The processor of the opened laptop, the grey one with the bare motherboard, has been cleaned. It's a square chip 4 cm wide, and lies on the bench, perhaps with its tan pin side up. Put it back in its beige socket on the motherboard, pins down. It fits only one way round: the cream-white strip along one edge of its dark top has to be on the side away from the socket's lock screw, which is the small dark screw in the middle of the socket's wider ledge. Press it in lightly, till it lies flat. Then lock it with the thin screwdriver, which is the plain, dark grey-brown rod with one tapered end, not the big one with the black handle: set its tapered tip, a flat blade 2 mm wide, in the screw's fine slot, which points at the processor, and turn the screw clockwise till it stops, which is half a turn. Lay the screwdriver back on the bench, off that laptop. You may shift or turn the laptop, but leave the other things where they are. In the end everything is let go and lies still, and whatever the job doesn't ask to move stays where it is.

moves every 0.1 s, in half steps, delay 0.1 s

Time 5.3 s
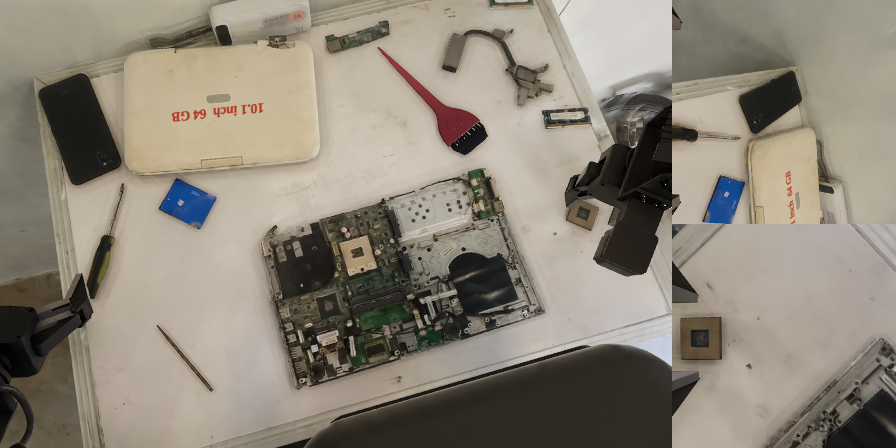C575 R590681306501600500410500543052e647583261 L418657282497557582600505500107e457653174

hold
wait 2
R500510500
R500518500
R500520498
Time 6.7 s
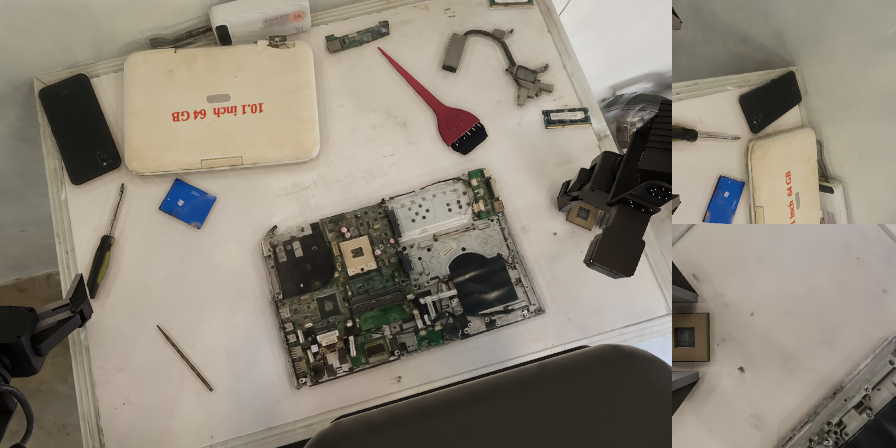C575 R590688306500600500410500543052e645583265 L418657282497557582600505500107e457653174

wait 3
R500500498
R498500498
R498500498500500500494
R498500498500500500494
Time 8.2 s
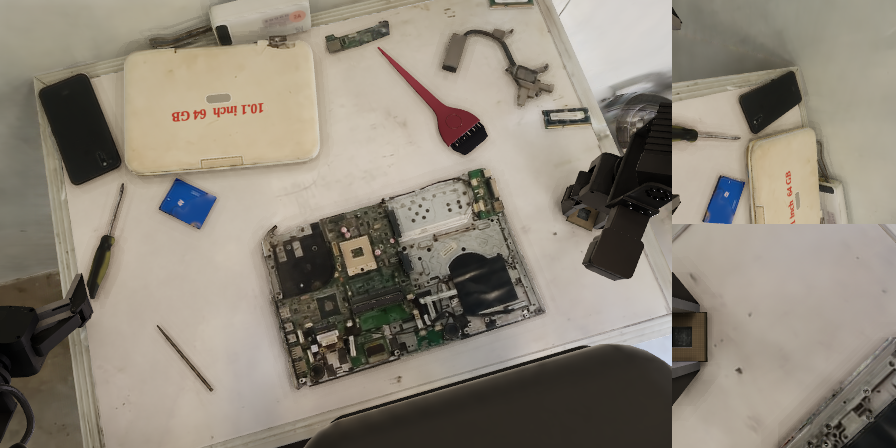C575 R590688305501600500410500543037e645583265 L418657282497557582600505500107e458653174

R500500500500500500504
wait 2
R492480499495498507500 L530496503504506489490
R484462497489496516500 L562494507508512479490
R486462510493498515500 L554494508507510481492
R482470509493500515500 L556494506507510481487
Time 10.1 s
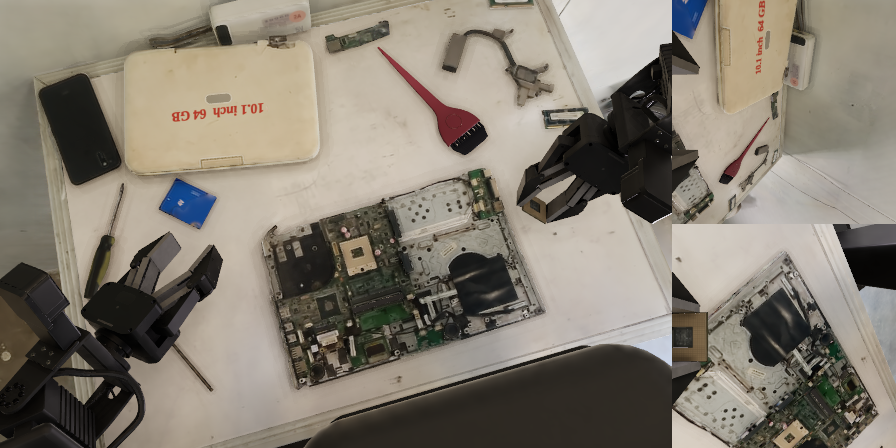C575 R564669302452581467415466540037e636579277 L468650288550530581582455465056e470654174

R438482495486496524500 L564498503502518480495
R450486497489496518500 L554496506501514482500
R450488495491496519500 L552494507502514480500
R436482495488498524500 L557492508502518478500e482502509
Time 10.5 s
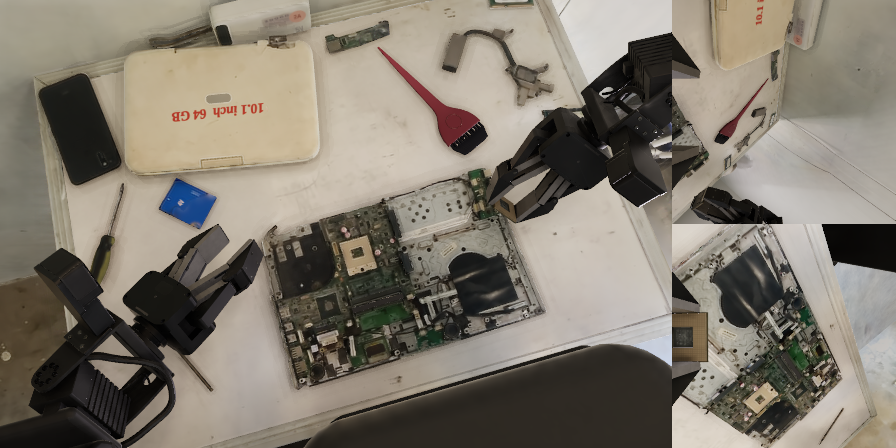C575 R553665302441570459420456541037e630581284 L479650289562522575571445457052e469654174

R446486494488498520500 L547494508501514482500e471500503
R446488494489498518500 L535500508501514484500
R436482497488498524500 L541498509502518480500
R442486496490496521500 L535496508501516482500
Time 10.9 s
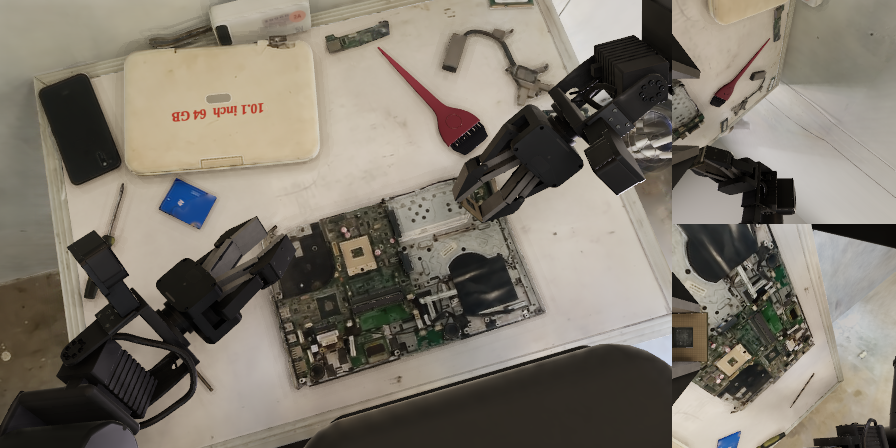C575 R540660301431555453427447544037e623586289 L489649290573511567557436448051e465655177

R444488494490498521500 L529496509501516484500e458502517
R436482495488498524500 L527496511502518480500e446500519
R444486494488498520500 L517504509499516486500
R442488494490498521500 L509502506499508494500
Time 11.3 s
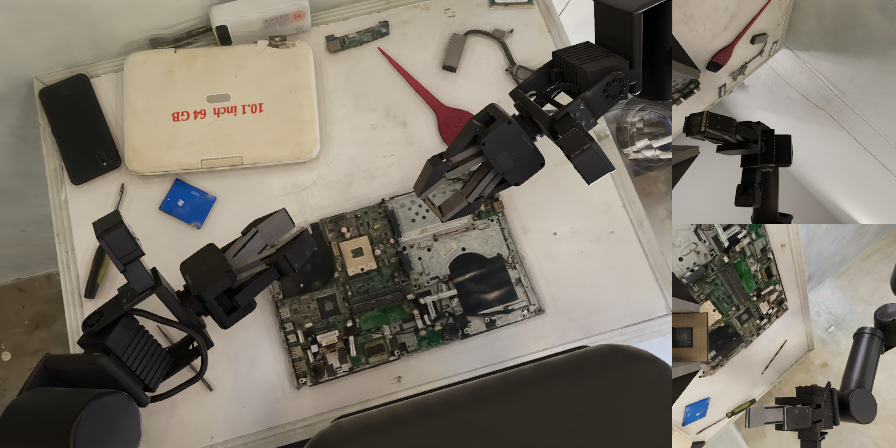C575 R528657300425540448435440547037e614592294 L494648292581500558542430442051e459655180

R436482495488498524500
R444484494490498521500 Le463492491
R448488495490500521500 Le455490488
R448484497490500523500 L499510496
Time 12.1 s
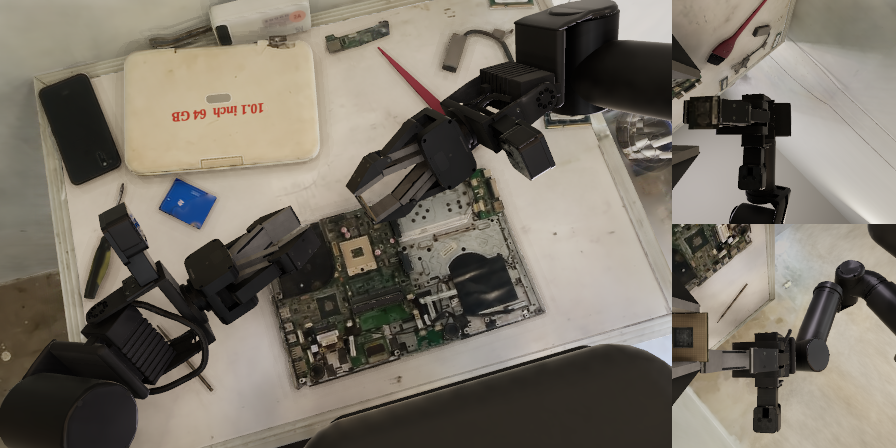C575 R510651298419513443451432554037e598606296 L495647292582499558541430441051e453654180

R476490498494500513500 L498506498
R480494498496500509500
R484496499497500506500
R488494500497500506500
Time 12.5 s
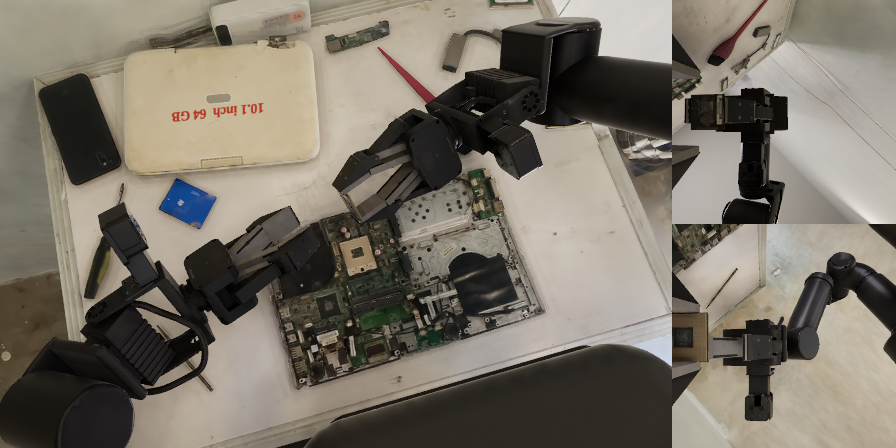C575 R506649298418505443456430556037e595612295 L494648292582500557541430442051e450653179

R490496498499500506500e498522489 Le472490497
R488496498497500506500e500524488 Le472490497
R488494500495502505500 L500504498
R490496500497502504500
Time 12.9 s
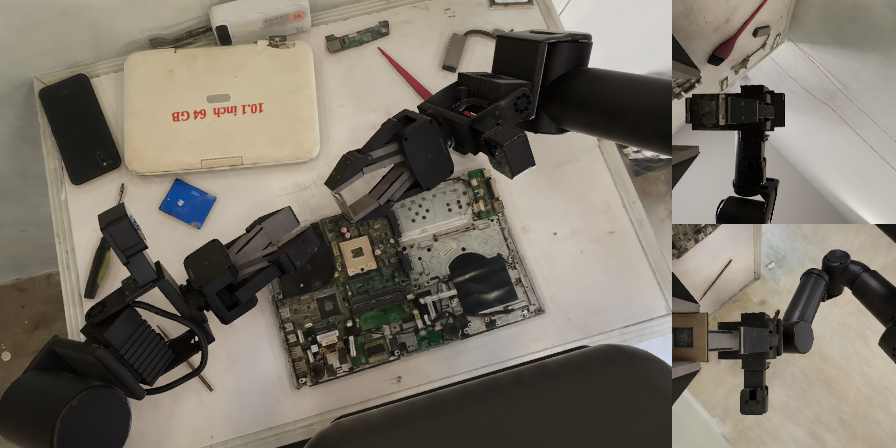C575 R504649297418501442458430558037e594615294 L494648292582500557541430442051e447652179

R494498501
hold
hold
hold
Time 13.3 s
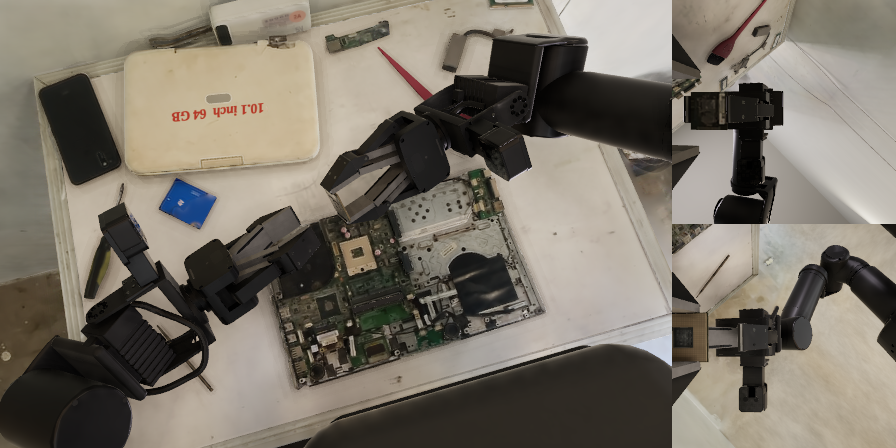C575 R503648297418501443459430558037e594615293 L495648292582500558541430442051e447652179

hold
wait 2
L511502508
L523502516
L529500519
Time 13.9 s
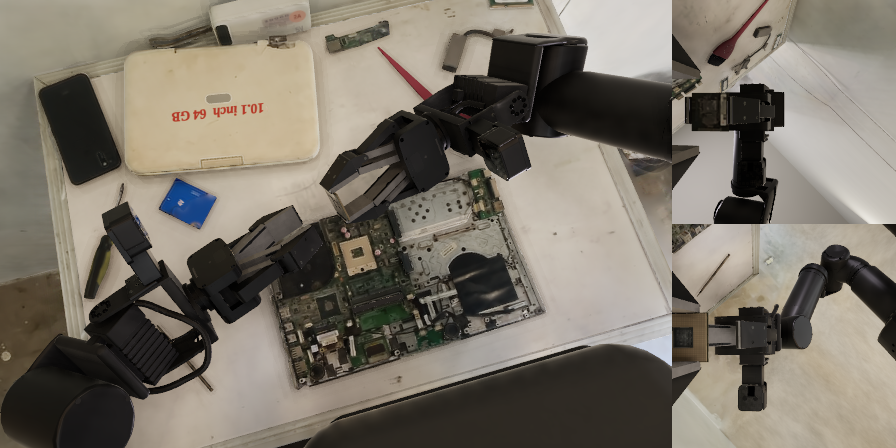C575 R503648297418500443459430558037e594615293 L497649293582501558541429442051e447652180

L523498516
L518498515e493502515
L510498510e486498510
L509500506
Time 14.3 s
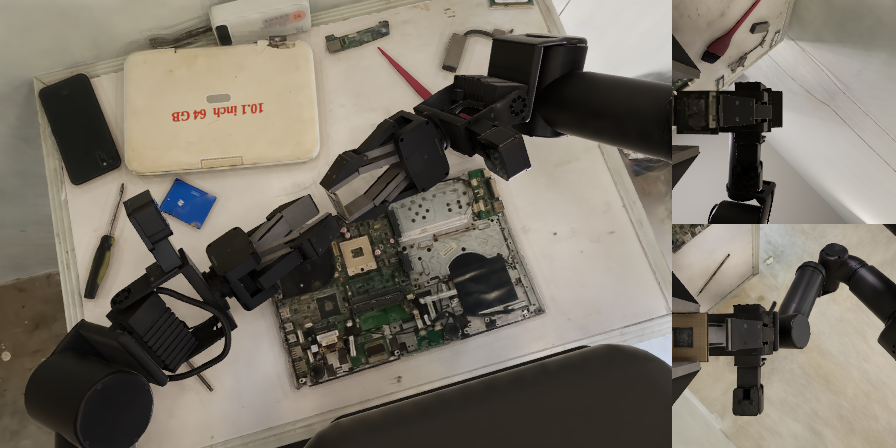C575 R503648297418500443459430558037e594615293 L500649296582500558541430442051e448653182

L509500506
L511498508
L508498510
L509496508
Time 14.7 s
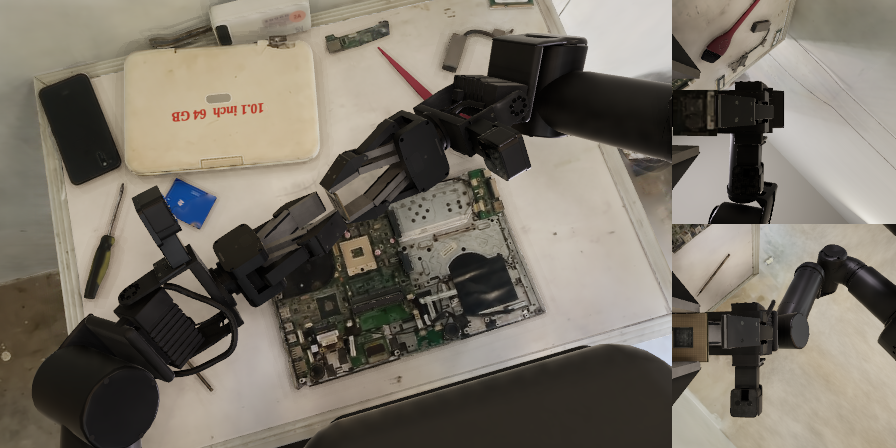C575 R503648297418500443459430558037e594615293 L502649297582500557541429442051e447653184

L509498508e488498508
L507498505e484496507
hold
hold
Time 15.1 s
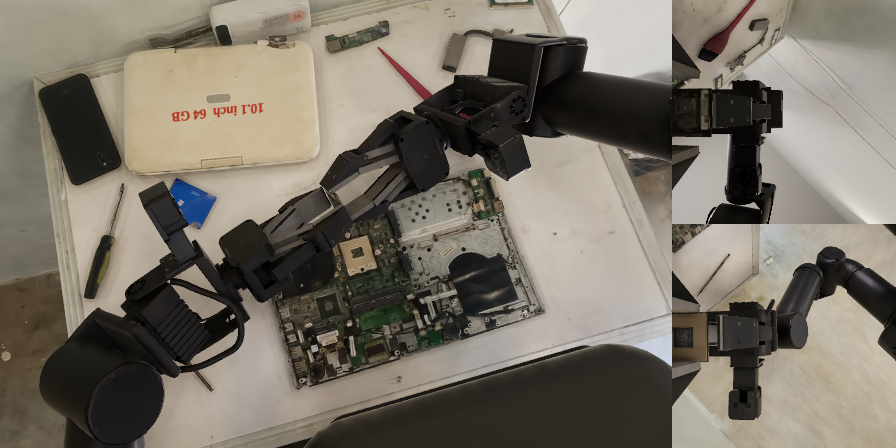C575 R503648297418500443459430558037e594615293 L503649298582500558541430442051e446653185

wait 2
L499496504
L497496504
L500498502500500500494
L500500500500500500494
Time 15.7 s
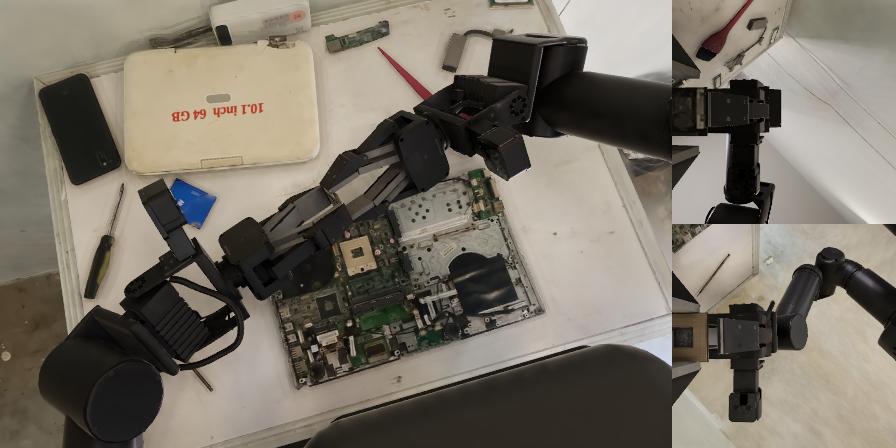C575 R503648297418500443459430558037e594615293 L503648298582500558541430442050e446653185

L500500500500500500488
L500500500500500500488
L500500500500500500488
L500500500500502500488
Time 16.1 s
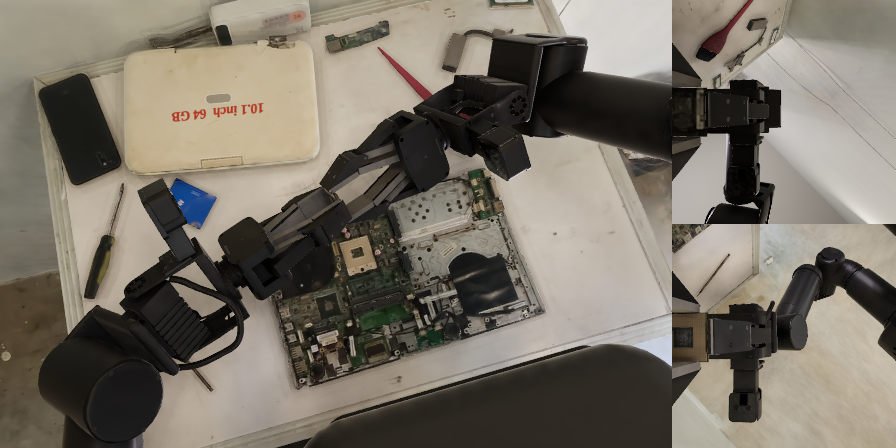C575 R503648297418501443459430558037e594615293 L503648298582500558541430442037e446653185

L500500500500502500488
L500500500500500500494
L500500498500500500494
L500500498500500500494
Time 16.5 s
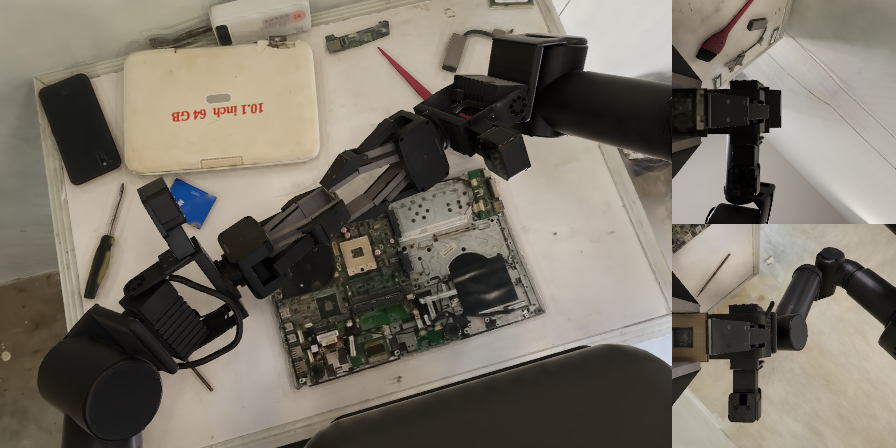C575 R503648298418500443459430558037e594615293 L503648298582500557541430442037e446653185

L500500500500500500504
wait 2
R500498500500500500515
R500498500500500500515
R502500502500500500512
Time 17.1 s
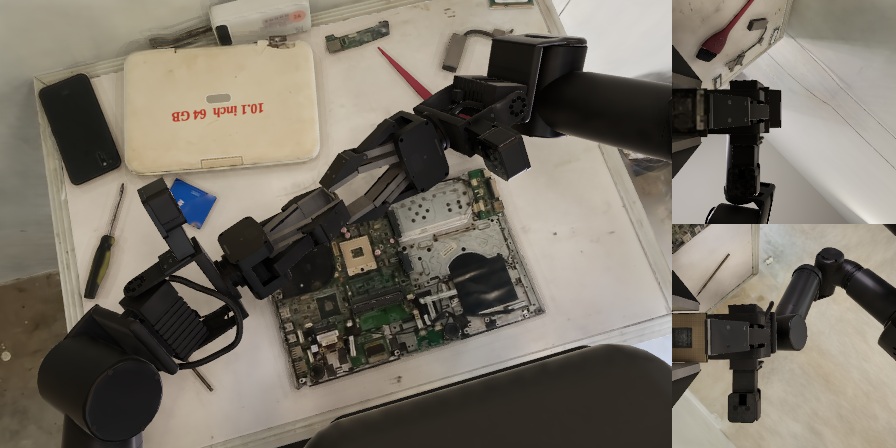C575 R503648297418500443459430558048e594615293 L503648298582500557541430442037e446653185

hold
hold
hold
hold
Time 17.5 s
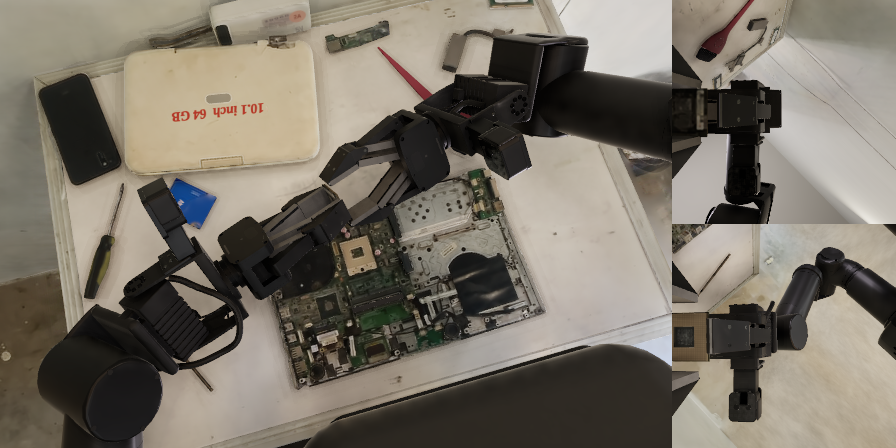C575 R503648298418500443459430558051e594615293 L503648298582500557541430442037e446653185

R520500514
R542500528
R557506533503512494500 L505512495491500506500
R562508529506524489500 L510524490483498515500
R550496527505522493500e591480478 L505516493487498514500
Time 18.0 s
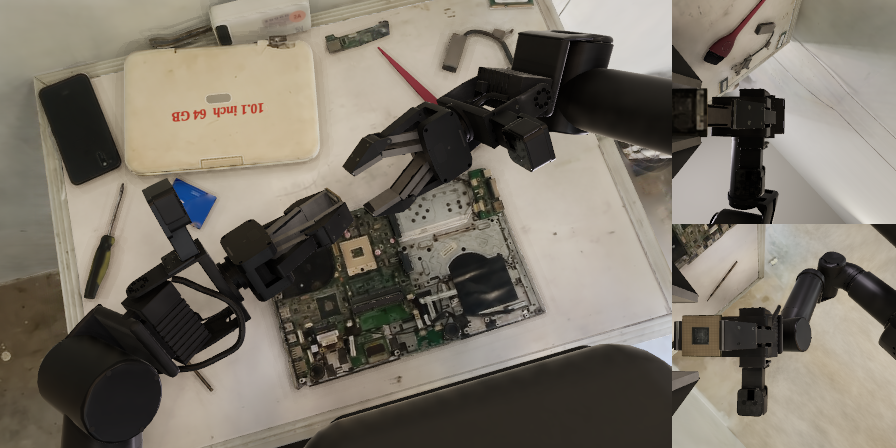C575 R513650303414505449461430560051e601613292 L504651297581508558545428447037e446653186

R552492517505518493500e587484469 L505508497488498512500
R564498507503520492500 L505510497483498515500
R569500510503522492500 L505506497485498516500e494502521
R568502506503522492500 L502506498485498516500e494502523
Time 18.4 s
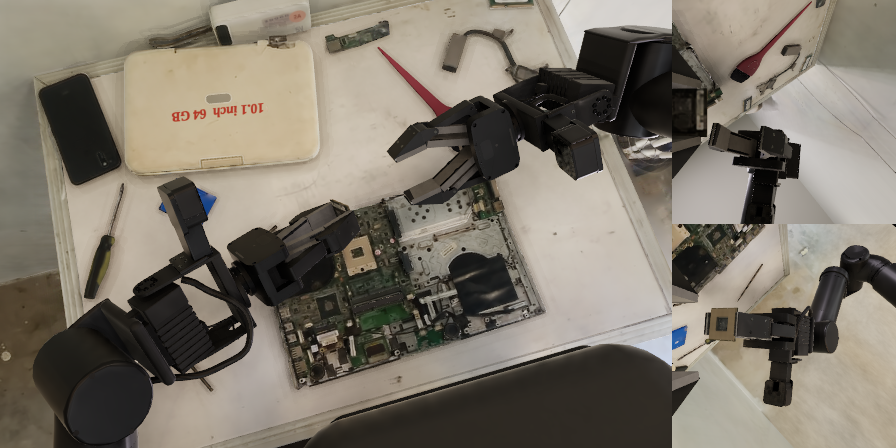C575 R525650305408512462465430563051e619608285 L506654296579523557553427456037e446654189

R571502502503522492500 L503512496483498517500
R572504505503522492500 L504508499485496516500
R570504504504522491500 L504506499485496514500
R572504505504522491500 L507508497483496515500e475494528
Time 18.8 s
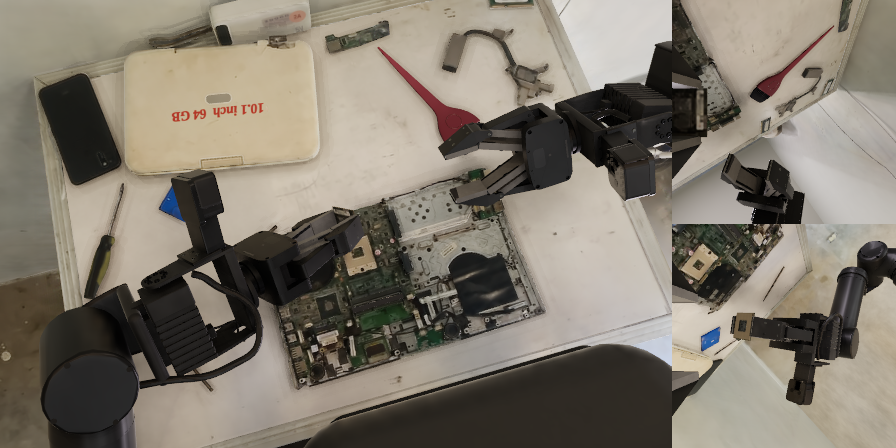C575 R538651306404518477471431566051e633602277 L507657294574540554562429467037e446654194

R570502506503520492500 L504508501483496515500e457488527
R540502503501512494500 L503518494480496521500
R512500500 L507520493475494524500
L511518494475494524500
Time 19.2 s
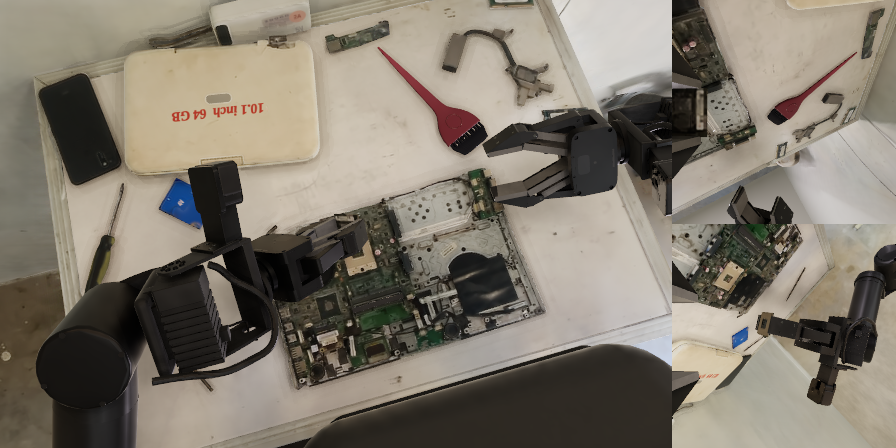C575 R547651307404522486474431567051e640598270 L508660293564558550573435481037e443653200

L511516494475494524500
L509516494477494524500
L509518494477494524500
L509518494477492524500e477482551
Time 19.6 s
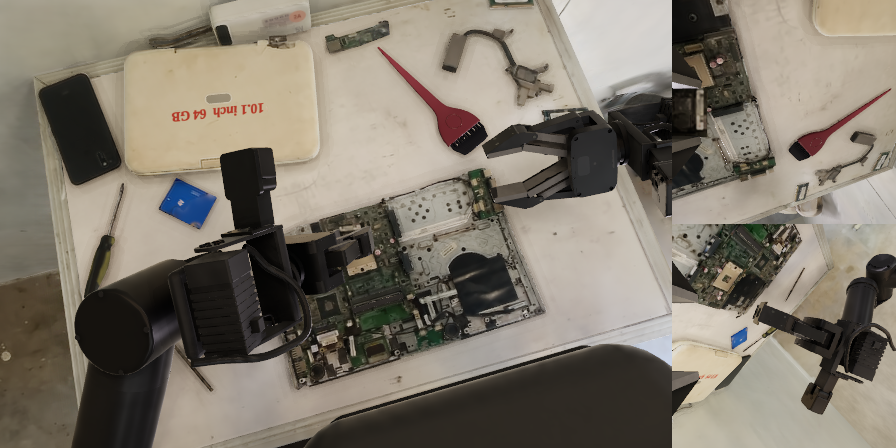C575 R547651307404522486474431567051e640598270 L509665291549577540585447497037e441652209

L511516494477492524500e476478555
L505518493477492528500
L507518495477492526500
L501520496481492529500
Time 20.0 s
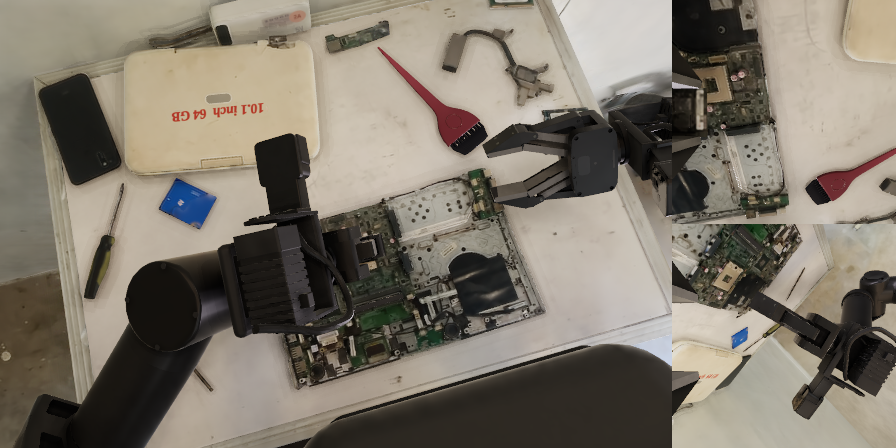C575 R547651307404522486474431567051e640598270 L512669289533590527592462512037e435644223

L494520501482492533500e435388623
L493516503484494532500e463388617
L488510510489496527500
L492506509492496521500
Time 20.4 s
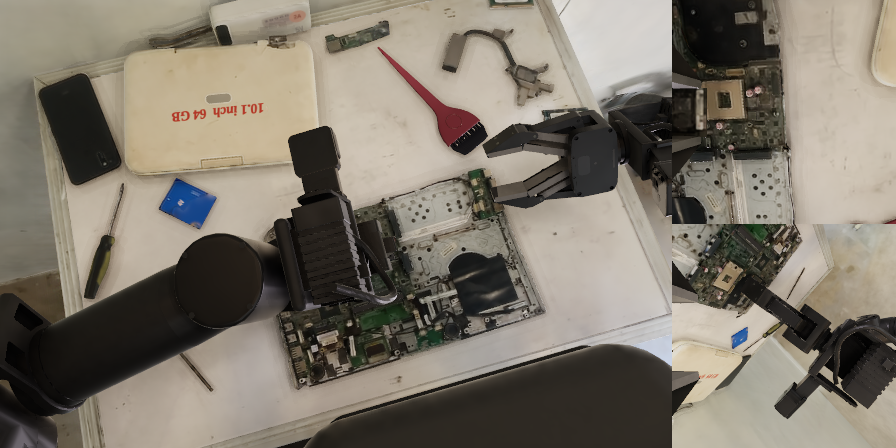C575 R547651307404522486474431567051e640598270 L511673288514598515596483521037e426627241

L499502506496496511500e501446549
L499502506496498511500e507458540
L497506506494496513500
L499508504491496515500
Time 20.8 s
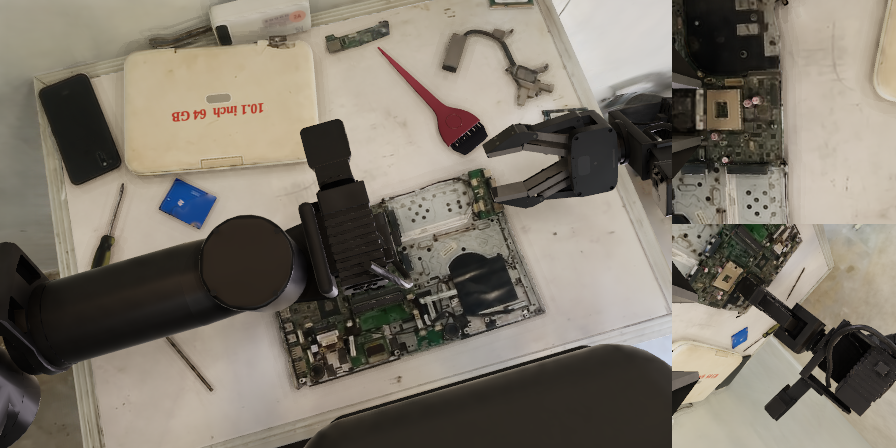C575 R547651307404522486474431567051e640598270 L511675288505599510596493525037e428618251

L500508502491496515500e521452544
L499502506496498511500
L499498508
Le501488506
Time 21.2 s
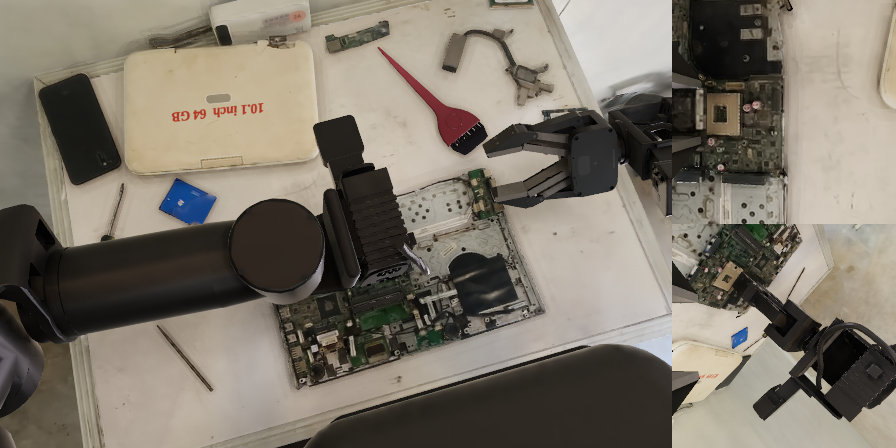C575 R547651307404522486474431567051e640598270 L511676288498600506596501527037e431613256

Le499490504
hold
hold
hold
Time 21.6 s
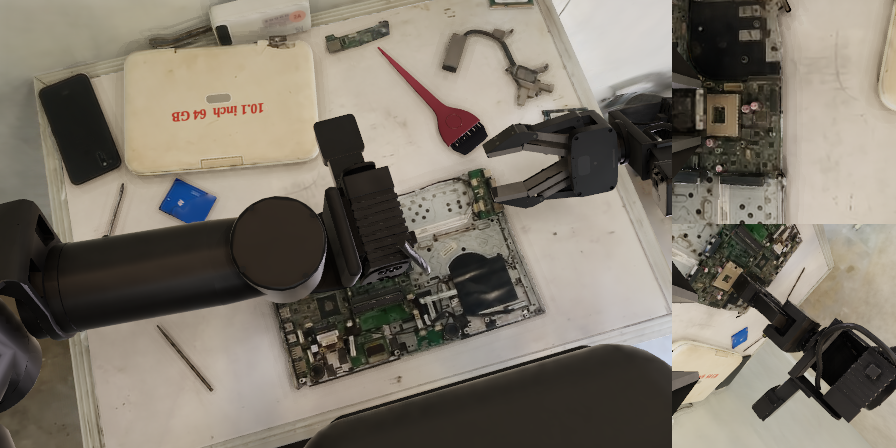C575 R547651307404522486474431567051e640598270 L511676288498600506596501527037e431612257

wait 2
L498510510
L495516517
L495518517
L496510509e501462518
L499510506500498500500e500454520
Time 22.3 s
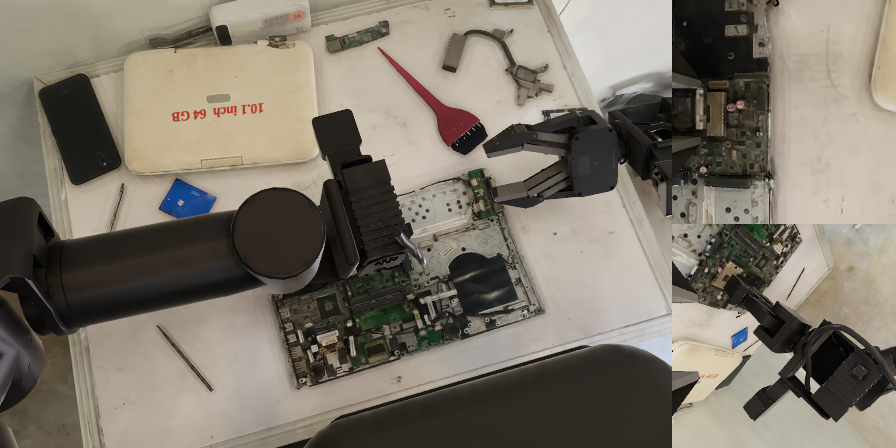C575 R547651307404522486474431567051e640598270 L511679290499600504596500528037e431611258

L494508511
L497510506
L498512502e504474511
L500512502e505466515
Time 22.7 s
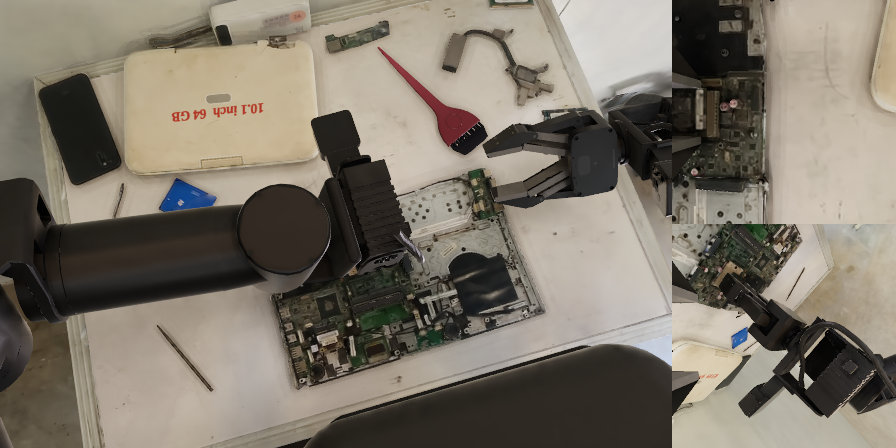C575 R547651307404522486474431567051e640598270 L510681291499600505596500528037e432606260

L495508507
L497506506
L498504502
Le501488504
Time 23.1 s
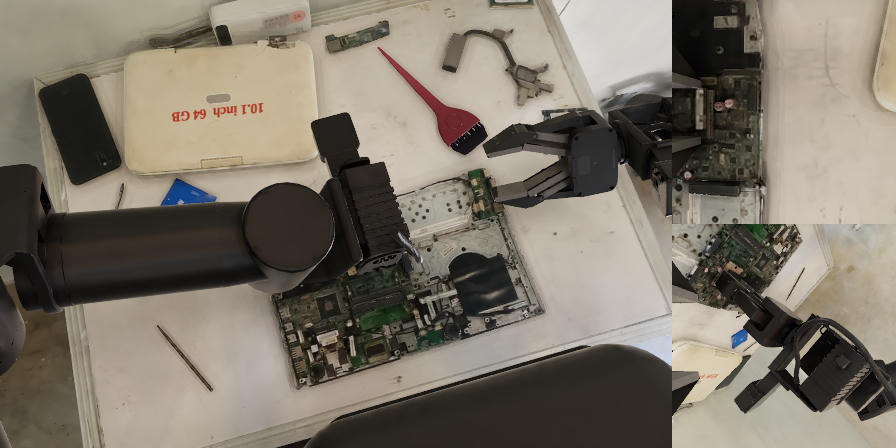C575 R547651307404522486474431567051e640598270 L510682292497600505596501528037e433603262

Le501488504
hold
hold
hold
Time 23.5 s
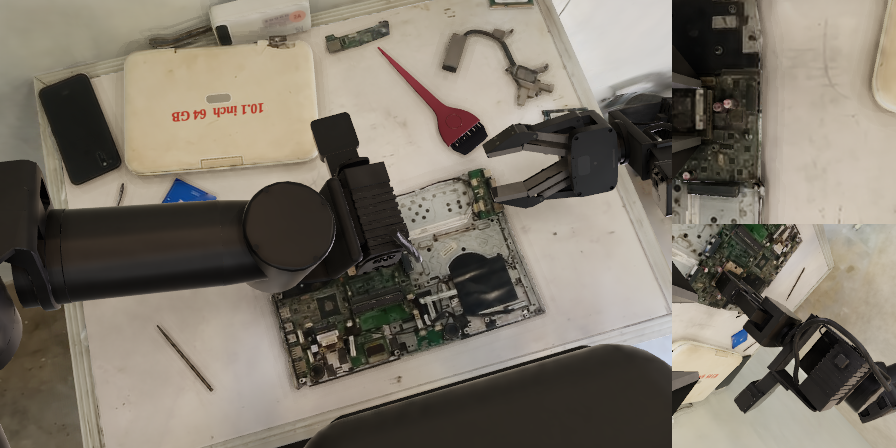C575 R547651307404522486474431567051e640598270 L510683292497600506596501528037e433602262

L502506498
L503510496
L502508498
L500504500
Le501488504
Le501488504
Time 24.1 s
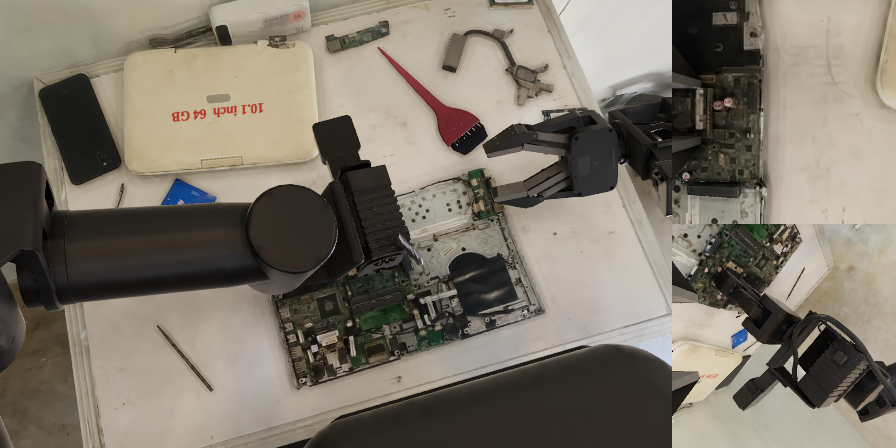C575 R547651307404522486474431567051e640598270 L510684291498600505596501528037e433602263

hold
hold
hold
L498502500
L498504498
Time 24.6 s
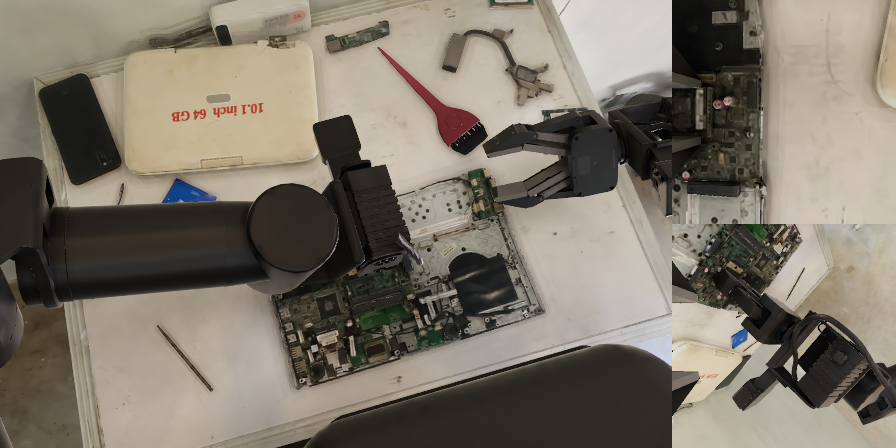C575 R547651307404522486474431567051e640598270 L510684291498600506596501528037e434601263

L498504498
L498504500
L498504500
L498504498
L498504498
L498504500
L498504500
L498504498
L498504498
L498504500
L498504500
L498504498
L498504498
L498502500
L496500499
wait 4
L498500498500500500514
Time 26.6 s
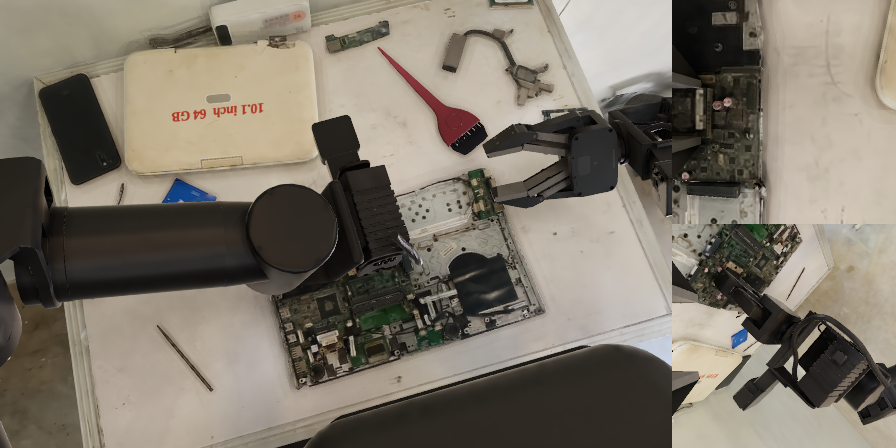C575 R547651307404522486474431567051e640598270 L510684291498600506596501528037e433601263

L500500498500500500510
L500492500500500500507
L502484500
L504484501502500498494
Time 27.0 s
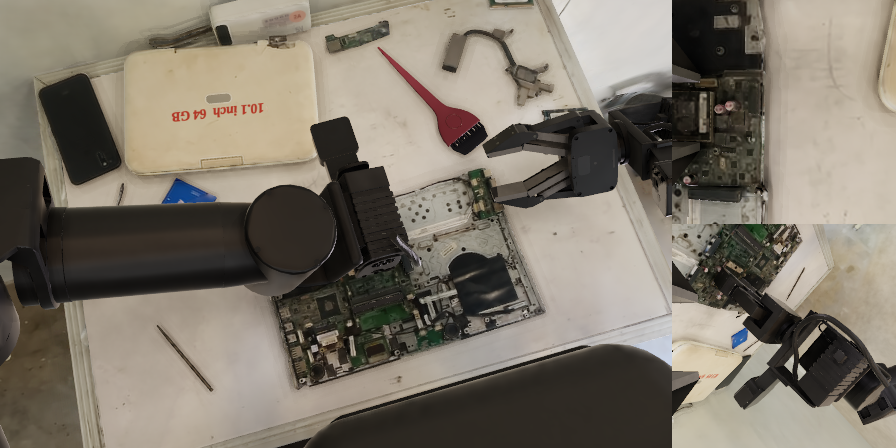C575 R547651307404522486474431567051e640598270 L509683291497600505596501528046e433600263

L504490499502500498494e501482504
L502494500500500500488e503484507
L502496502502500500488
L504502503502500500488
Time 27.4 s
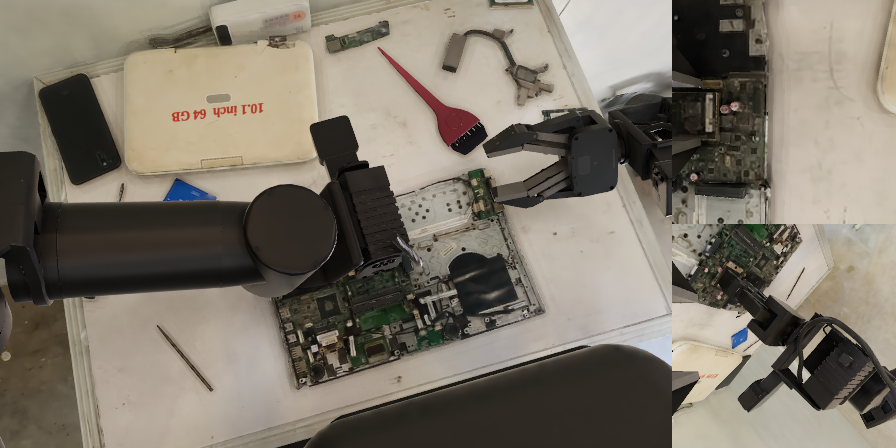C575 R547651307404522486474431567051e640598270 L509682291497600506596501529034e433598263

L504508501500502500488
L504508501500500500488
L502506500500500498490
L502506500500500498494
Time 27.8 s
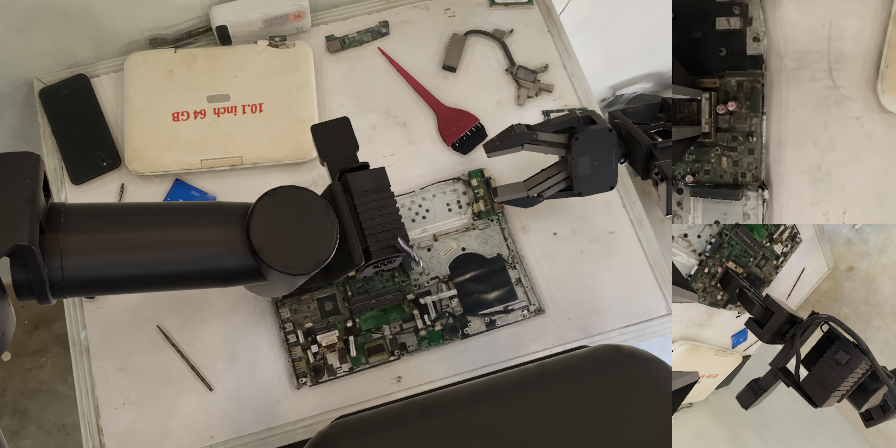C575 R547651307404522486474431567051e640598270 L510683291498600506596501528019e433599263

hold
hold
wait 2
L484468487500496500500
L466434474500492500500
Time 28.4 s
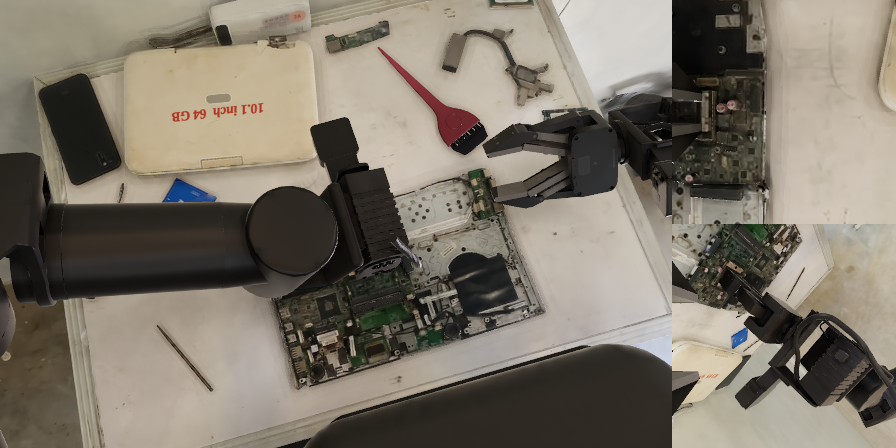C575 R547651307404522486474431567051e640598270 L508682289497600505596501529017e431598262

L452436471500488498506
L446458470500486498506
L445472468500488498505
L445478466500488498505
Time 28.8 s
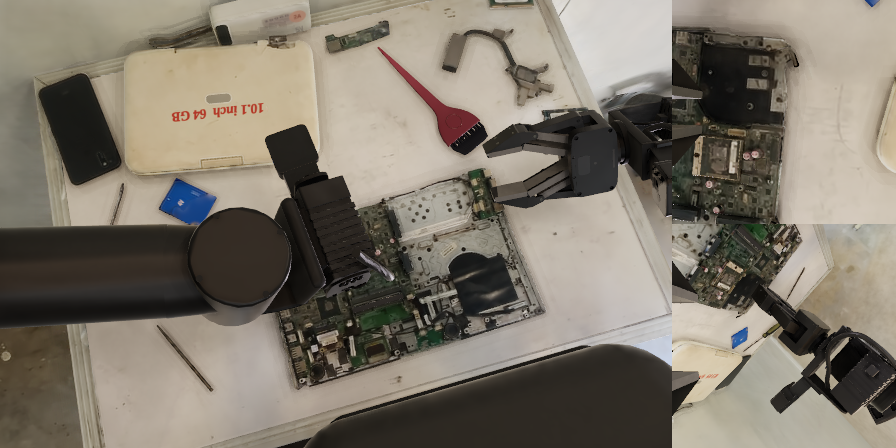C575 R547651307404522486474431567051e640598270 L498673282498600504593500537022e420594255

L439484465500488500500
L443488465498490500500
L443490465500490500505
L439494465500488498500
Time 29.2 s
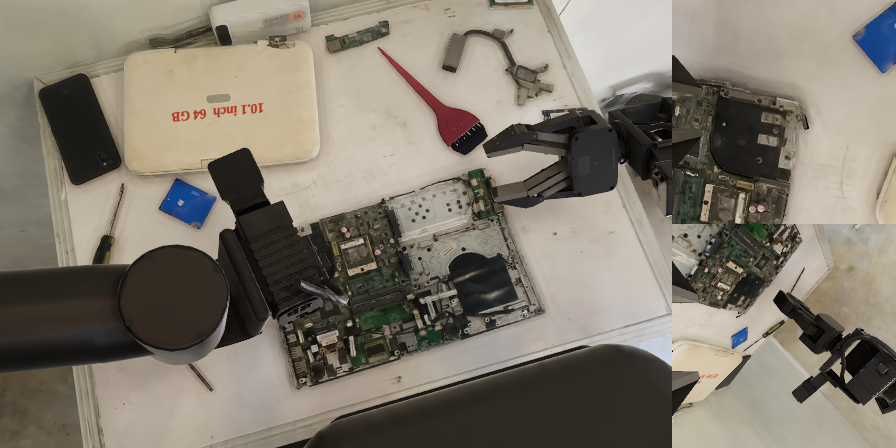C575 R547651307404522486474431567051e640598270 L487671275498600504590500544027e410592244

L442496463498488498500
L439498465500490500500e459480434
L439500465500490500500e462480430
L441500467500490500500
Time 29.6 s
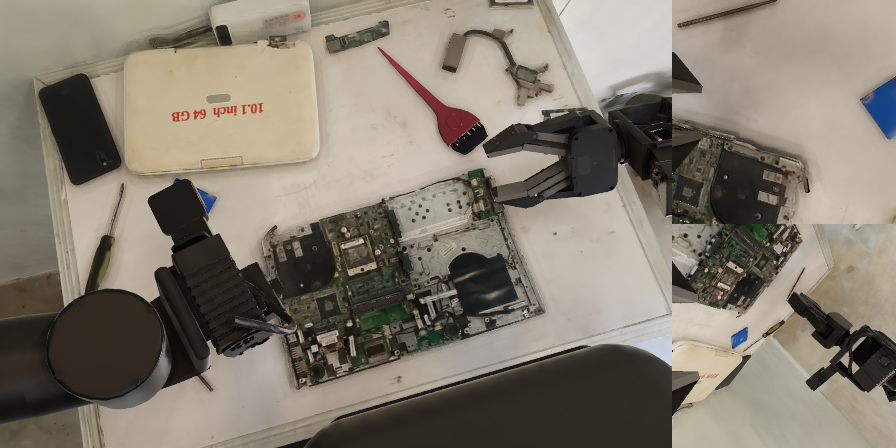C575 R547651307404522486474431567051e640598270 L474671268498600503586500551029e401590231

L441504465500488500500
L445506466498488498500
L453506469498488498500
L465504482500490500500
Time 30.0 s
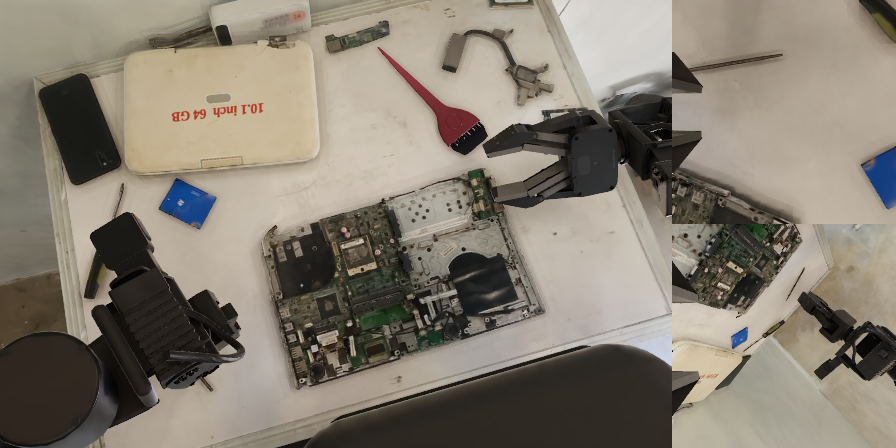C575 R547651307404522486474431567051e640598270 L463672261499600502582500558029e396589217

L474508485500492500500
L478510488500492500500
L482512487498490500500
L486510489500492498500
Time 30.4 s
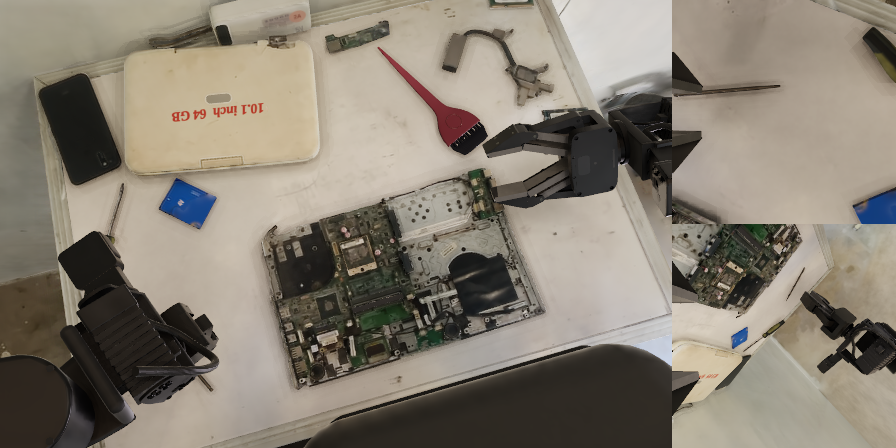C575 R547651307404522486474431567051e640598270 L458675258499600501578501563029e395589209

L487508492500494498500
L489506492500494500500
L492504497
L495504495500496500500
